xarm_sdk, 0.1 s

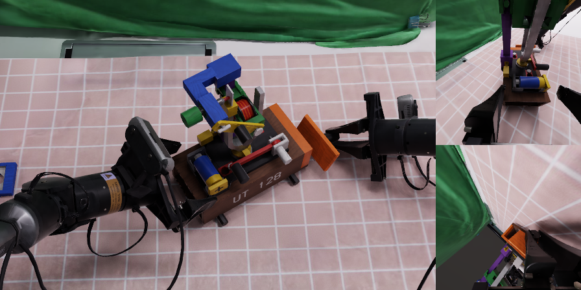R 493 -172 31, 30 80 -53, -74 -15 -65, 18. L 379 67 104, 47 -73 -50, -84 -54 0, 97. Camera -1 14 861, 49 1 -87, 3 -100 0
right.set_servo_cartesian([492.8, -172.2, 31.5, -128.8, 32.9, -44.3])
right.set_gripper_position(151)
left.set_servo_cartesian([379.2, 66.9, 104.0, -179.5, -60.0, -57.9])
left.set_gripper_position(823)

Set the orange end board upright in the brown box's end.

right.set_servo_cartesian([493.1, -172.0, 31.5, -128.8, 32.9, -44.4])
right.set_gripper_position(0)
left.set_servo_cartesian([383.5, 59.4, 98.3, -179.3, -59.8, -58.1])
left.set_gripper_position(829)
